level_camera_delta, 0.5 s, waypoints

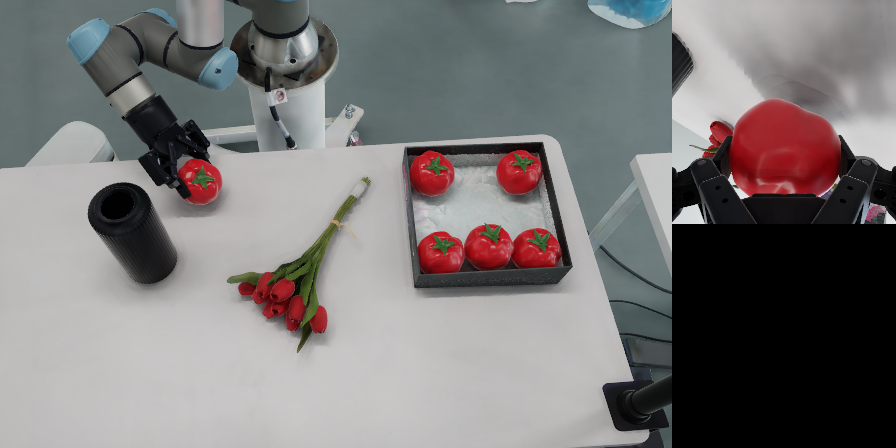R -239 929 582, 54 65 -54, 38 39 84, 79. Camera 973, 1 88 47, 100 -1 0

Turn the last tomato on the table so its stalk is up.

R500505500500500500465
